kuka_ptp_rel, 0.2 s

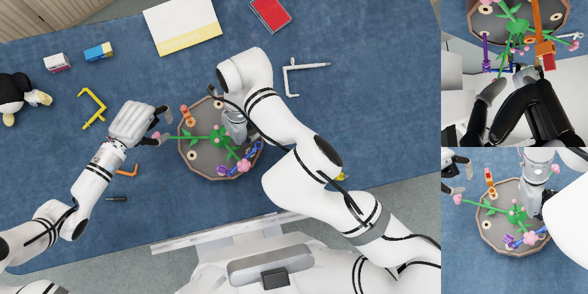R joints 122 -100 -57 -35 -142 77 84, 334 -110 165, -27 -89 -38, -33 45 -83, 49, tips -24 95 124, -38 136 140, -30 83 79, -44 83 63, -60 81 54. L joints -57 -63 12 -100 80 59 -18, 379 136 206, -31 -79 -54, 90 -42 10, 24, tips 17 98 120, 42 120 139, 32 81 77, 43 81 61, 56 86 48. Camera 225 42 1008, 10 -2 -99, -24 -97 0

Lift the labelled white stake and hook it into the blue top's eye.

R: PTP_REL {A1 0.09, A2 0.21, A3 0.38, A4 3.94, A5 0.53, A6 2.95, A7 2.82}
R: GRIP(55.9)
L: GRIP(22.3)
